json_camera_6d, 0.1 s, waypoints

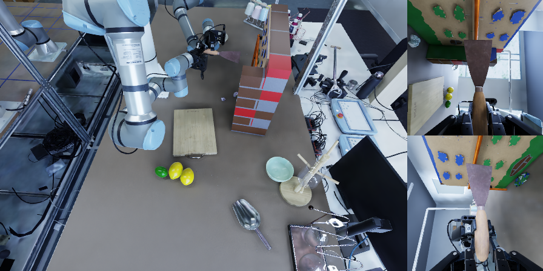R 12 -485 1201, 54 -53 65, -12 72 68, 31. L 49 -483 1204, 8 81 -58, 5 -58 -81, 28. Camera 1000, 1 -58 -82
{"right": {"position": [0.012, -0.485, 1.201], "rotation": [0.834, 0.444, -0.328, -0.116, 0.722, 0.682], "gripper": 0.031}, "left": {"position": [0.049, -0.483, 1.204], "rotation": [0.996, -0.032, 0.087, 0.052, -0.580, -0.813], "gripper": 0.028}}

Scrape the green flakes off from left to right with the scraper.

{"right": {"position": [0.008, -0.483, 1.197], "rotation": [0.836, 0.440, -0.327, -0.114, 0.723, 0.682], "gripper": 0.055}, "left": {"position": [0.049, -0.483, 1.204], "rotation": [0.996, -0.033, 0.082, 0.047, -0.579, -0.814], "gripper": 0.000}}
